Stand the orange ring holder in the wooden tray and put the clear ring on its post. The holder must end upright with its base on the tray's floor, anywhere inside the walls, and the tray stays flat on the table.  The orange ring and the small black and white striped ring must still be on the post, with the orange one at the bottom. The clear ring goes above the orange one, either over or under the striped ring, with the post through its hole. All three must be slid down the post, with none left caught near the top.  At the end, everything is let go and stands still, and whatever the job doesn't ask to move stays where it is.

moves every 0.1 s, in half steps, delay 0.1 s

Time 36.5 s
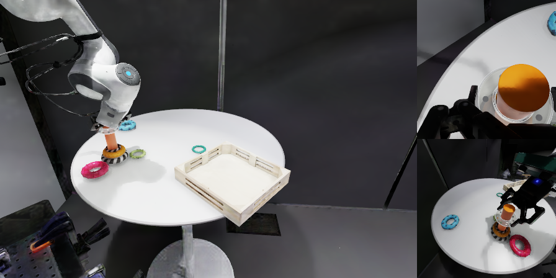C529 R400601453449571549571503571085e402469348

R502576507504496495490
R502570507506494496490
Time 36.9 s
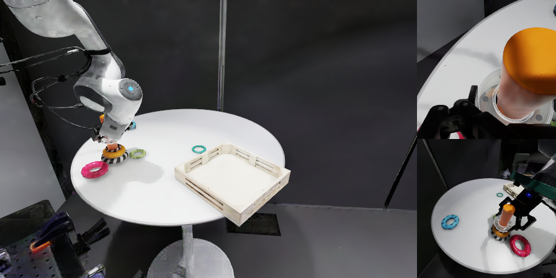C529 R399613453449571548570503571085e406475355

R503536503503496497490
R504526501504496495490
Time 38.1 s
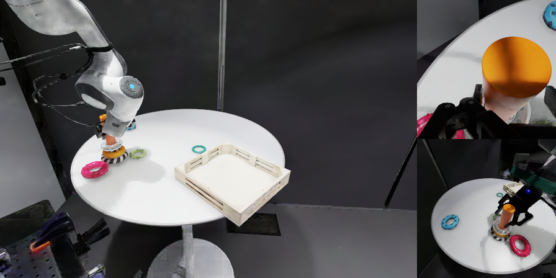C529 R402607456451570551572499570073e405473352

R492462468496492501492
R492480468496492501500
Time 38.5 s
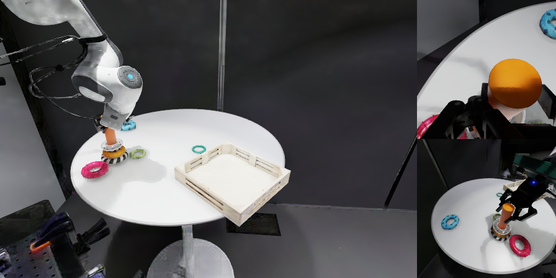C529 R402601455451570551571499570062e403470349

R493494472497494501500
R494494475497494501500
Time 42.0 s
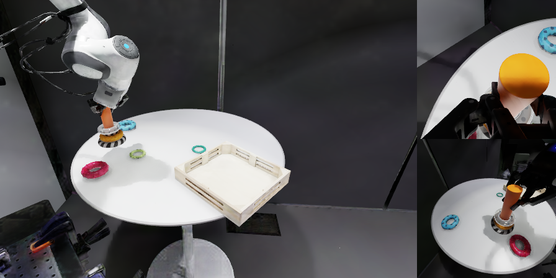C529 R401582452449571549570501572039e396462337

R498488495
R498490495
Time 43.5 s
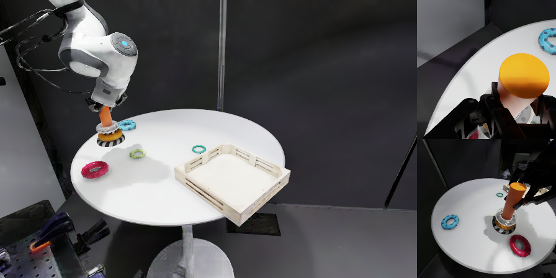C529 R402581451449571549570501571039e395461335

R611496469501504498490
R637492462503504499490
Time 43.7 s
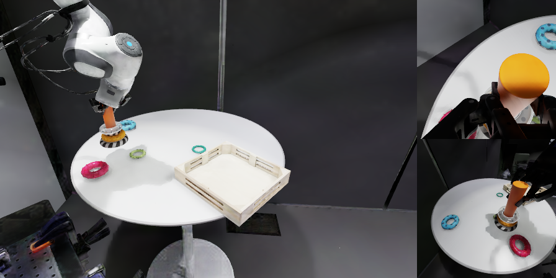C529 R407581449450571549571501571039e396461334

R651488458503504499490
R657488458504504499490
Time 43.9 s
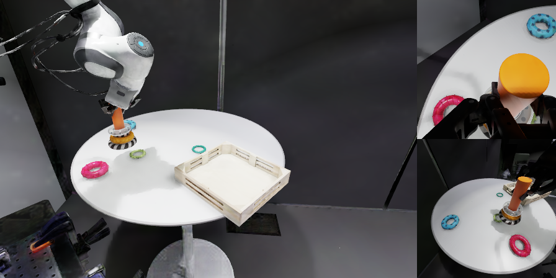C529 R420580444451571550573502568039e399461333

R659492459505504498490
R658496463503504497490
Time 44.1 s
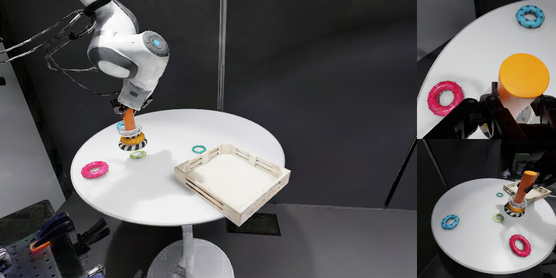C529 R429579441452571552575502566039e401461332

R657500465503504497490
R657502465503502499490
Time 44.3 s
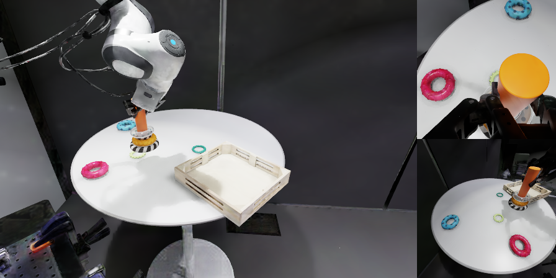C529 R441578437454571553577502564039e404462332

R659504465503502499490
R661506466503502497490
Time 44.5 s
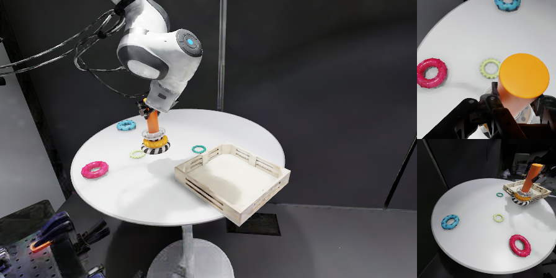C529 R456577432455571554579502562039e409464332

R665508467503502497490
R662510469
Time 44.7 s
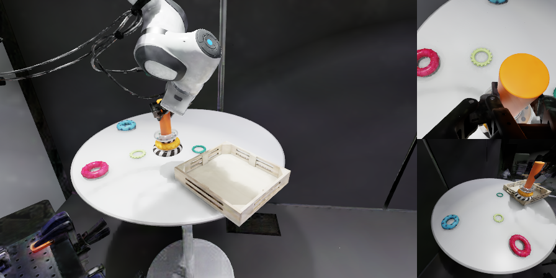C529 R465577429457571555580502560039e412465333

R662512469503500497490
R654518472
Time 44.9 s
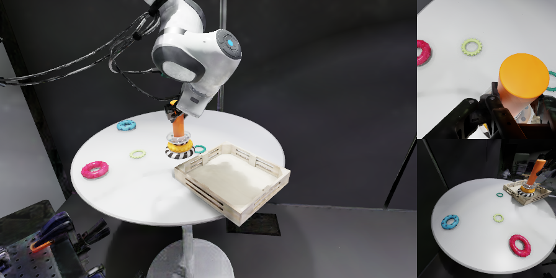C529 R479577424458571557582502558039e418468333

R647522474
R633530479503494499490
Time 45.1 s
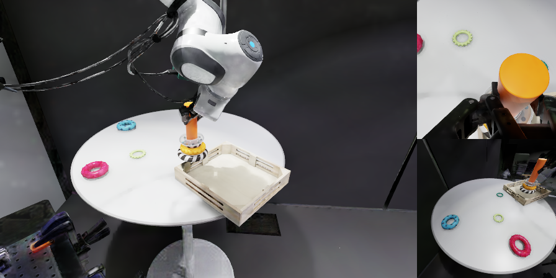C529 R487577422459571557582502557039e422470334

R622534484503492499490
R601550491503492497490
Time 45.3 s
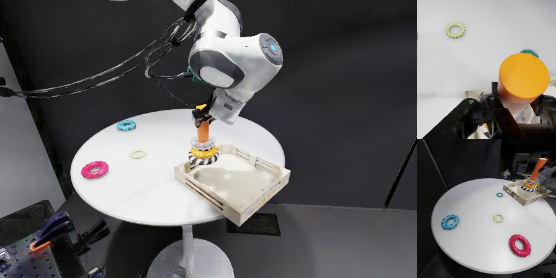C529 R496578419459571557583502556039e428474335

R584562496503492497490
R559576502503492497490
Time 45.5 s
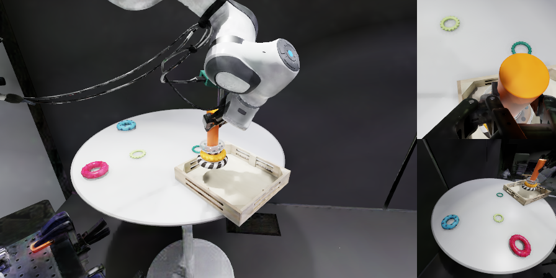C529 R503581417459571558583502556039e432478336

R540582506503492497490
R526576509503492497490
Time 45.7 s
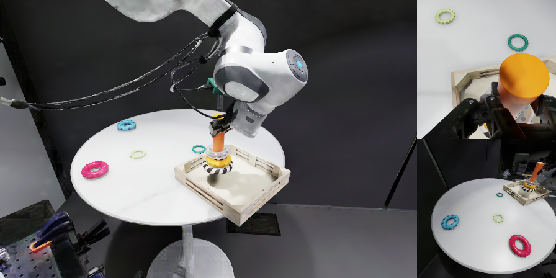C529 R507586416459571557583503556039e436482337

R521566512504492495490
R519550513504494495490
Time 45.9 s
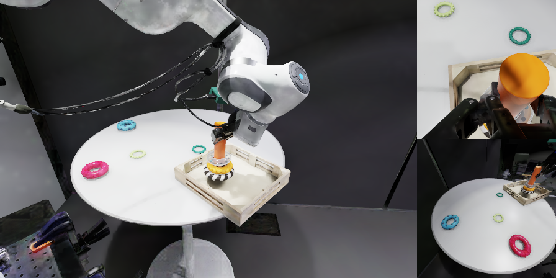C529 R508592415458571556582504557039e439486338

R516538514506496494490
R516528514506496494490
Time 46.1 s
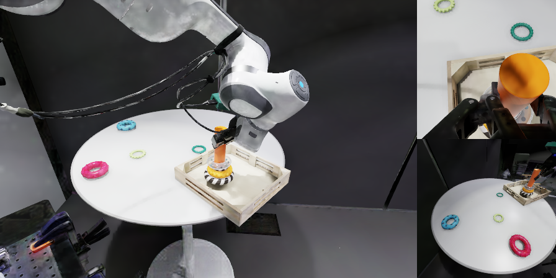C529 R508596415457571556581504558039e440488339

R516520514506496494490
R515516516506498494490
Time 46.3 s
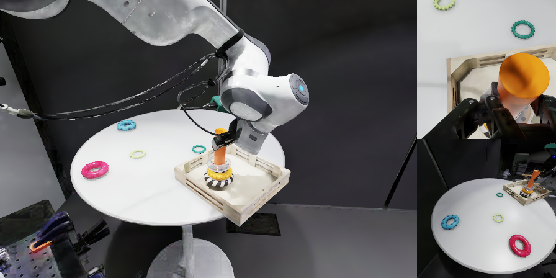C529 R508597415457571555581504558039e441489339

R515514516506498494490
R514512515506498494490
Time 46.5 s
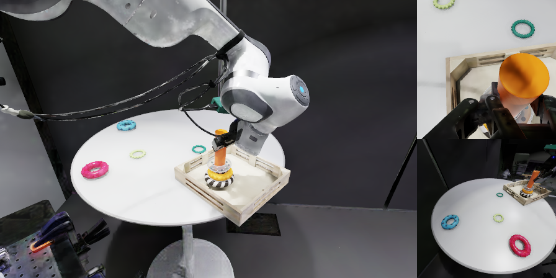C529 R509598415457571555581504558039e441489340

R514510515506498494490
R514510515506498494490
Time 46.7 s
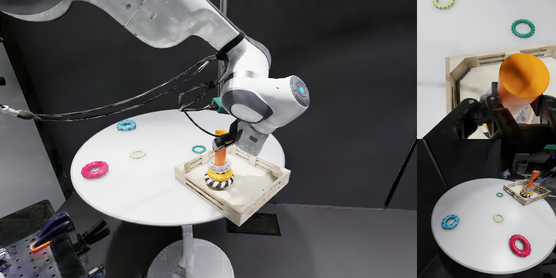C529 R509598415457571555581504558039e441489340

R514510515506498494490
R514510515506498494490
R512508515506498496490
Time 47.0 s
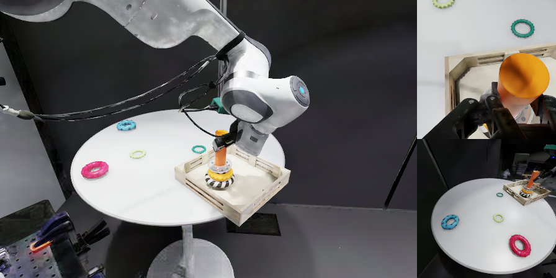C529 R509598416457571555581503559039e442490340

R509506512
R506502508
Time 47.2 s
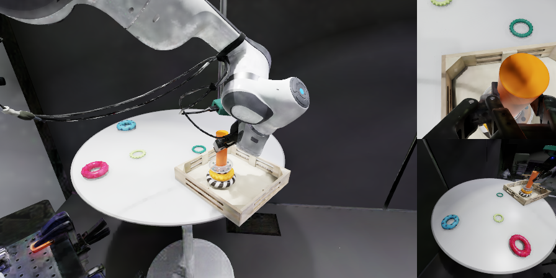C529 R510599416457571556580502560039e442491340

R502500505
hold
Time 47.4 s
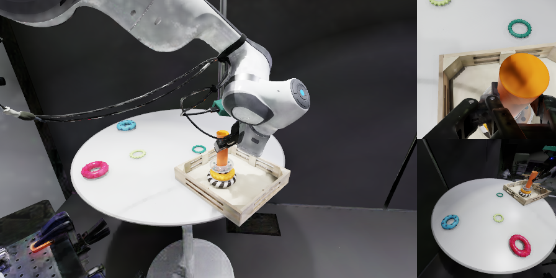C529 R510599417457571556580501559039e443491340

hold
hold
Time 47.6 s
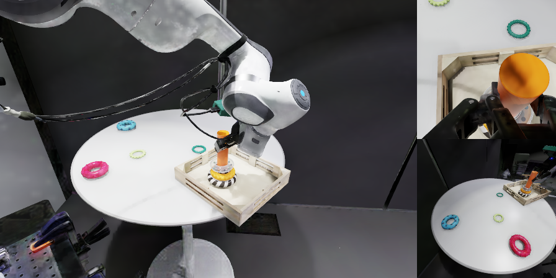C529 R511599417458571557580501559039e443491340

R499498497500500500540
R499496497500500500540
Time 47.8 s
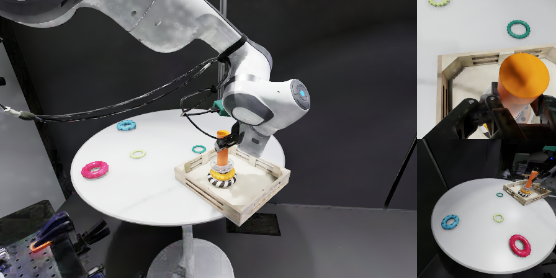C529 R510599417458571557580501559039e443491340

R499496496500500500540
R499496496500500500540
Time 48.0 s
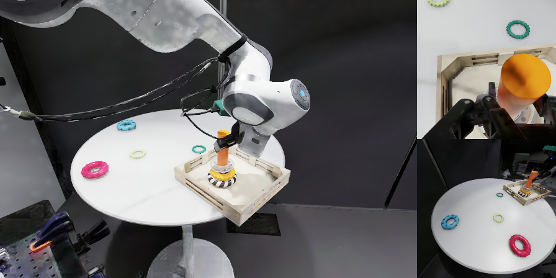C529 R511599417458570557581500559051e443491340

R505488487498500499532
R508478477498500499522
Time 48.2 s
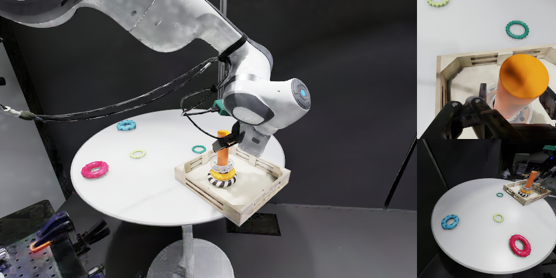C529 R511599417458570557581500559070e443491340

R521456459498500499513
R529436442
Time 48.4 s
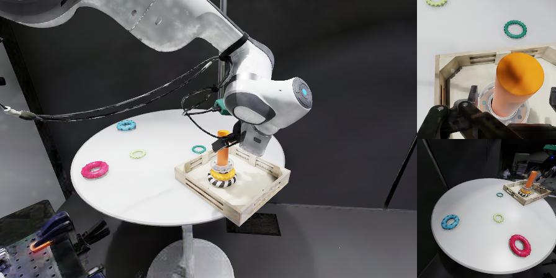C529 R513598417459571558581499559086e443491339

R532422429
R530416422497496503500
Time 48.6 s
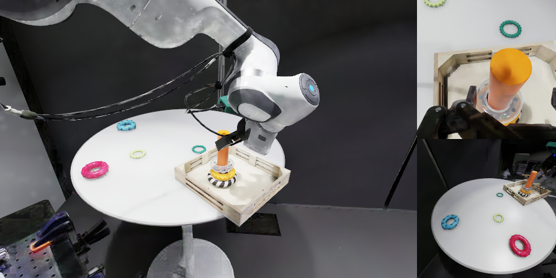C529 R516594414460570559582498558088e443490338

R522428427494496504500
R515442435492496504500
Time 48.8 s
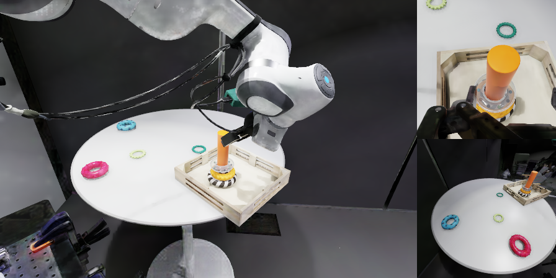C529 R520587410460569560582497557088e443489335

R502466454490496505500
R490484469488496504500
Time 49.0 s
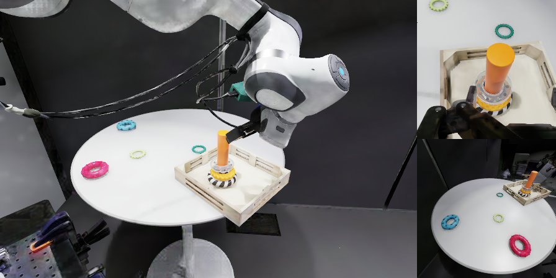C529 R522583406461569561582496557088e443488333

R484496479488496504500
R481502483487496506500
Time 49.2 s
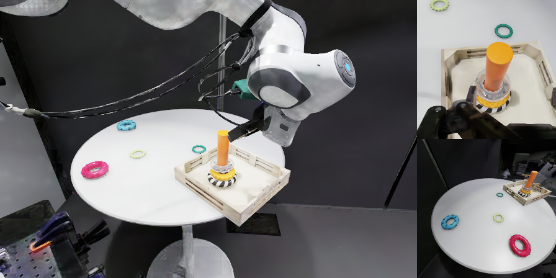C529 R523581405461569561582495558088e444488332

R481502483489496507500
R483500483489496507500
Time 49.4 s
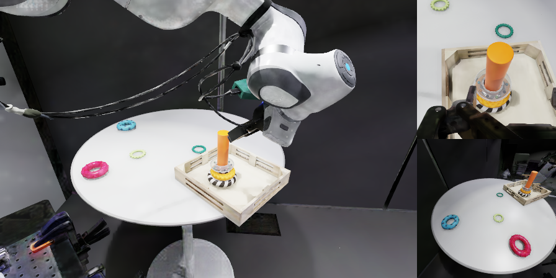C529 R523581405460569561581496558088e444488332

R488500487490498505500
R493498491493500502500
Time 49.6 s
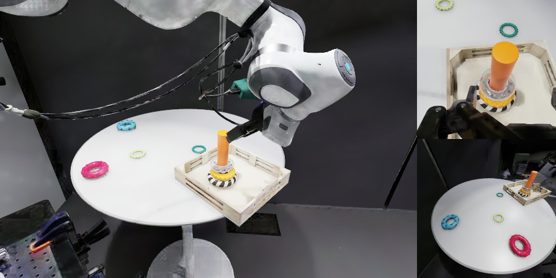C529 R521582404458570559581499559088e443488332

R496498494
R497498497
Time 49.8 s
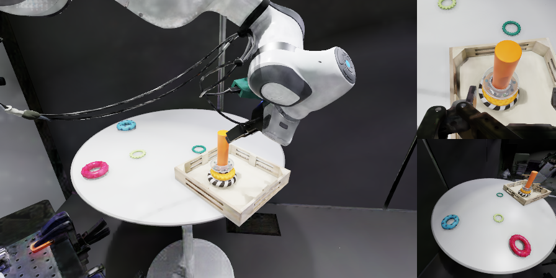C529 R521582403458570557581500559088e443487333

hold
hold
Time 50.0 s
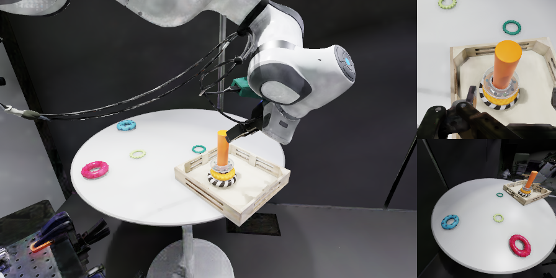C529 R521581403458571557581500559088e443487333

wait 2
R496502501
hold
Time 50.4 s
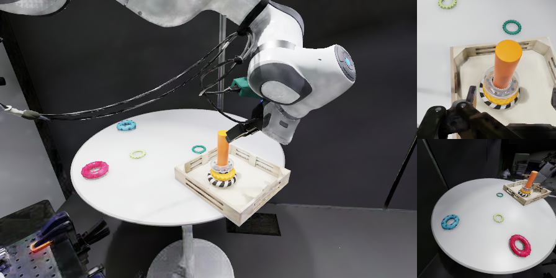C529 R521581403458571557581501559088e443487333

hold
hold
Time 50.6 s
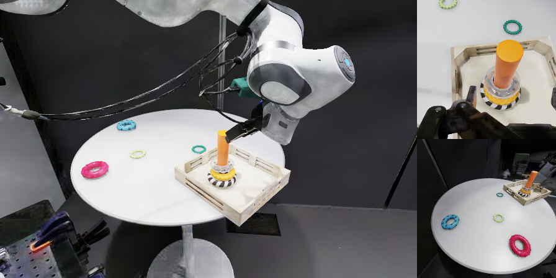C529 R521582403458571557581501559088e443487333

hold
hold
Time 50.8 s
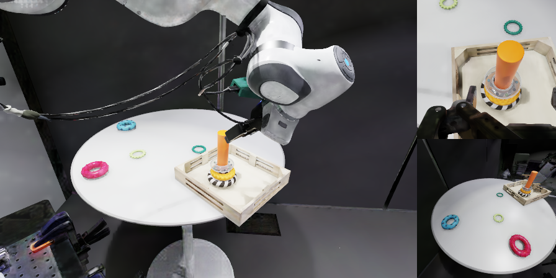C529 R520581403458571557581501559088e443487333

hold
hold
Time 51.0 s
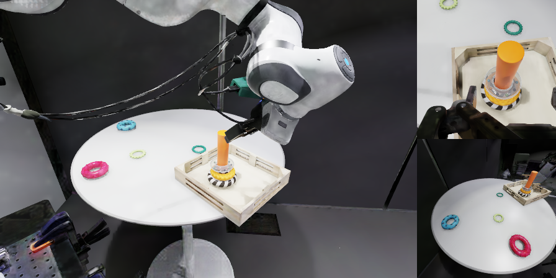C529 R520581403458571557581501559088e443487333

R504502501
R504500501
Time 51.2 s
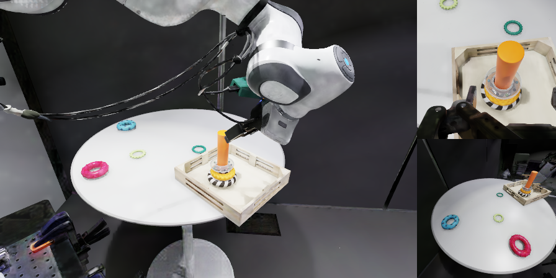C529 R520581403458571557581501559088e443487333

R504500501
R504500501
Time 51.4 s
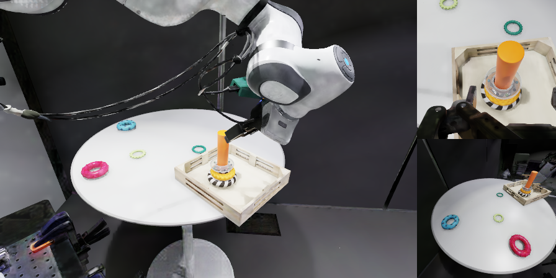C529 R520581403458571557581501559088e443487333

R504500501
hold
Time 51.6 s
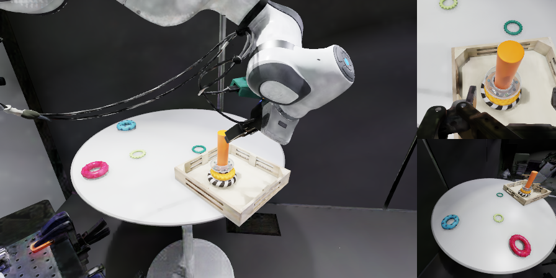C529 R520581403458571557581501559088e443487333

hold
hold
